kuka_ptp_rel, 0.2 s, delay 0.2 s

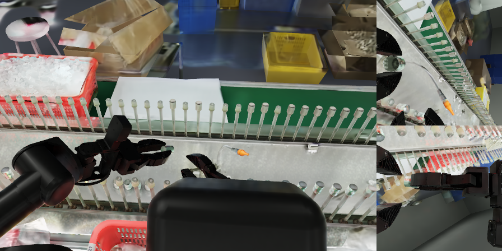R joints 4 -28 42 -127 52 16 12, 418 56 380, 76 64 -11, 36 -26 90, 44. L joints -13 62 -24 -122 49 30 -17, 476 133 361, 53 -71 -46, -81 -59 -3, 26. Camera -48 37 1063, 67 3 -75, 5 -100 0

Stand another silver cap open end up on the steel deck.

R: PTP_REL {A1 0.58, A2 -0.53, A3 0.17, A4 -3.21, A5 2.17, A6 3.26, A7 4.87}
R: GRIP(44.0)
L: PTP_REL {A1 -8.02, A2 -3.53, A3 -6.01, A4 6.13, A5 -6.62, A6 3.92, A7 -6.21}
L: GRIP(15.4)
